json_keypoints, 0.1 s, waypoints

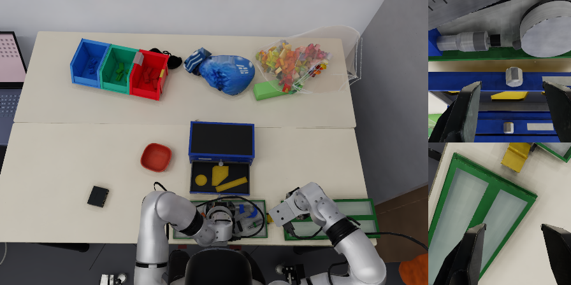R 239 -215 107, 1 1 -100, 86 51 1, 44. L 255 -9 55, 55 -2 -83, 2 100 -1, 47. Camera 63 20 1018, 37 0 -93, 3 -100 2
{"right": {"points": [237.3, -215.3, 226.7, 211.2, -231.0, 106.2, 266.2, -198.0, 107.1]}, "left": {"points": [189.3, -6.9, 155.2, 256.1, 24.6, 54.8, 254.9, -42.8, 55.5]}}

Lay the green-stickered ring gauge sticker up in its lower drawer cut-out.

{"right": {"points": [237.4, -216.2, 226.7, 210.6, -231.3, 106.2, 266.9, -198.5, 107.2]}, "left": {"points": [193.1, -6.4, 172.6, 259.6, 39.3, 72.0, 259.2, -55.1, 73.2]}}
